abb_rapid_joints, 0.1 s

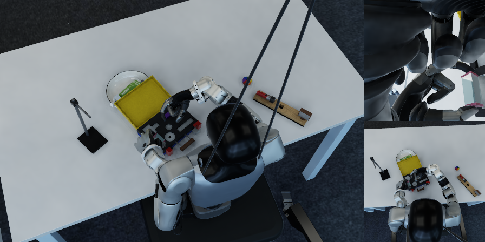R joints -43 -11 29 18 8 16 66, 239 84 169, -83 54 12, 51 83 -21, 32, tips -39 72 130, -38 117 130, -32 75 77, -47 78 73, -57 80 60. L joints 24 14 -16 -45 65 46 -41, 234 134 60, 28 -66 -70, 90 44 -5, 43, tips 11 70 134, 9 127 131, 14 82 77, 29 84 75, 42 84 66. Camera -418 243 1305, 49 -14 -86, -28 -96 0
T_ROB_R: MoveAbsJ [-42.5,-10.5,29.2,18.5,7.8,16.1,65.7], vmax, fine, tool0;
T_ROB_R: g_MoveTo 32.3;
T_ROB_R: Set_thumb [-39.5,71.9,130.2];
T_ROB_R: Set_index [-37.7,117.3,129.7];
T_ROB_R: Set_middle [-32.5,75.1,77.3];
T_ROB_R: Set_ring [-47.2,77.9,73.1];
T_ROB_R: Set_little [-56.9,80.5,59.7];
T_ROB_L: MoveAbsJ [24.0,13.6,-16.5,-44.8,65.0,45.9,-40.8], vmax, fine, tool0;
T_ROB_L: g_MoveTo 43.3;
T_ROB_L: Set_thumb [10.9,69.8,133.8];
T_ROB_L: Set_index [9.2,126.6,131.5];
T_ROB_L: Set_middle [13.9,81.8,76.6];
T_ROB_L: Set_ring [29.1,83.9,74.7];
T_ROB_L: Set_little [42.4,84.4,66.1];

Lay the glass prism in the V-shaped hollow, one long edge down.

T_ROB_R: g_MoveTo 36.6;
T_ROB_R: Set_index [-37.7,117.2,129.7];
T_ROB_L: MoveAbsJ [24.3,13.9,-16.4,-44.5,64.5,45.0,-40.0], vmax, fine, tool0;
T_ROB_L: g_MoveTo 0.0;
T_ROB_L: Set_thumb [10.8,69.6,133.8];
T_ROB_L: Set_index [9.2,126.5,131.5];
T_ROB_L: Set_little [42.4,84.4,66.2];
